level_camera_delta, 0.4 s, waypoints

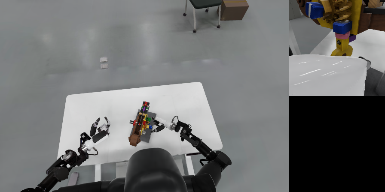R 14 1100 384, -91 21 -36, -36 1 93, 75, tips -63 118 188, -70 206 193, -55 135 143, -77 133 138, -98 136 136. L -243 813 331, 1 -58 82, 88 40 27, 23, tips 25 135 191, 30 177 202, 30 137 150, 52 135 148, 72 138 148. Camera 1229, -2 87 50, 100 2 0

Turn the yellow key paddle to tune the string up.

R493494510514452483505t500500500i500499500 L500500500500500500503t500500500i500499500
